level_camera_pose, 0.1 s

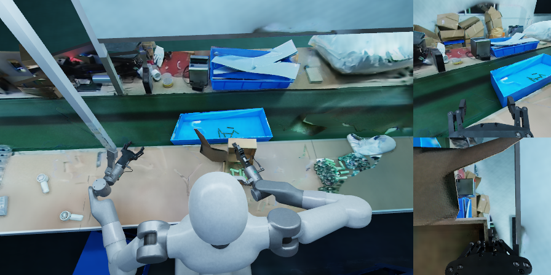R 140 1097 548, -42 6 90, -3 -100 6, 5. L -357 1138 565, 44 12 89, 90 -6 -43, 70. Camera 1332, 0 88 48, 100 0 0
R535774387458506590497400506005 L411784391544512589590494457070

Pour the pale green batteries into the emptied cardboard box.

R535771394457519588499402521000
